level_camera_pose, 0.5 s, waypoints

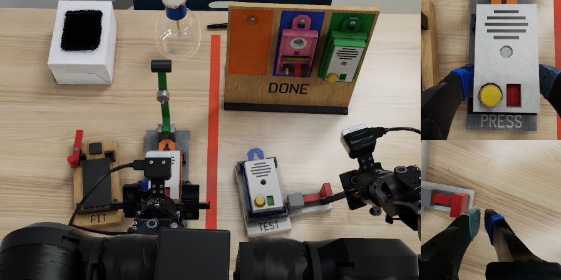R 242 925 347, -13 91 40, 95 -1 32, 3. L -83 964 359, 1 71 70, 100 -1 -1, 60. Camera 1012, 0 91 42, 100 0 0
R561731337487591540595499532003 L479741340501571570600499499060

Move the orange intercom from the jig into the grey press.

L479744340501572570600499500019
